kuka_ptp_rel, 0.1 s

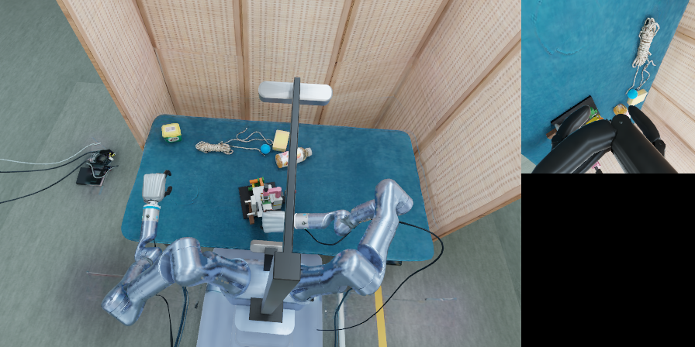R joints 63 -77 1 -106 -106 34 -47, 243 2 129, 0 1 -100, -26 97 0, 8, tips -27 101 103, -49 109 129, -53 87 95, -55 85 65, -70 83 53. L joints 26 -94 -60 -90 -54 -46 181, 352 422 218, 54 -47 -70, 81 8 57, 42, tips 23 96 121, 45 126 140, 38 76 82, 48 74 63, 62 70 51. Camera -155 32 1297, 47 2 -88, 8 -100 2

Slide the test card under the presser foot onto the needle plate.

R: PTP_REL {A1 0.41, A2 -0.04, A3 -0.05, A4 0.44, A5 -0.16, A6 0.18, A7 0.65}
R: GRIP(0.0)
L: GRIP(43.7)
